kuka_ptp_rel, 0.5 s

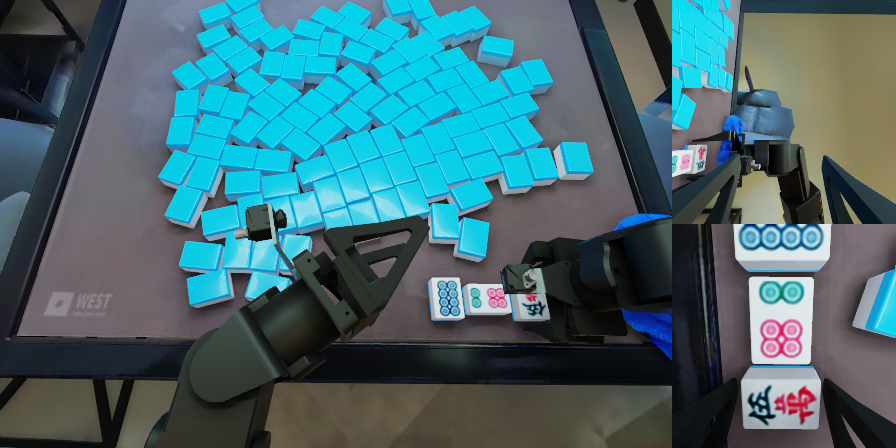R joints -56 24 67 -55 -41 60 53, 500 -133 19, 0 26 -96, 100 -1 0, 66. L joints 20 -8 -9 92 102 20 -43, 518 52 189, 58 -81 1, 0 1 100, 64. Camera 418 111 485, 37 0 -93, -1 -100 -1

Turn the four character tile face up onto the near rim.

R: PTP_REL {A1 -2.91, A2 -0.67, A3 -0.55, A4 0.78, A5 -6.54, A6 -0.08, A7 5.24}
R: GRIP(67.0)
L: GRIP(65.2)
